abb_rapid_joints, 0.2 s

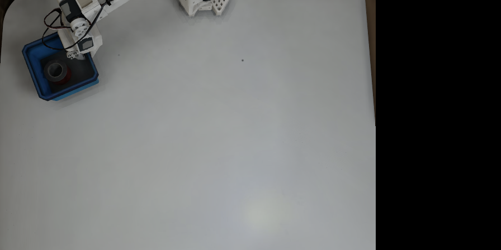R joints 63 23 -14 71 -3, 122 -242 57, 6 -16 -99, -36 92 -17, 2. Camera 381 -44 713, -18 0 -98, 4 100 -1
MoveAbsJ [63.0,22.9,-14.2,70.7,-2.9], vmax, fine, tool0;
g_MoveTo 2.2;

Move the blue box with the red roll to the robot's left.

MoveAbsJ [62.9,22.4,-15.7,71.6,-2.9], vmax, fine, tool0;
g_MoveTo 0.0;
